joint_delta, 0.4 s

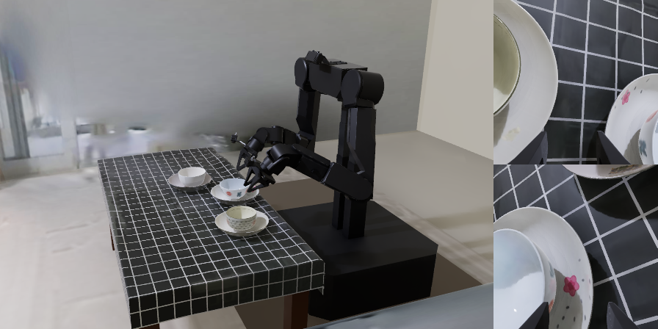R joints 1 8 29 -119 -22 -56 57, 365 -119 99, 68 16 -71, -30 -83 -47, 35. L joints 10 -18 -24 114 32 41 -66, 424 150 125, 62 -26 -74, 6 -92 38, 30. Camera 996 1682 808, -33 -88 -34, -94 35 0

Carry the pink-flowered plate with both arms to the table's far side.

R500500500500500500500499 L460548472503485506536501
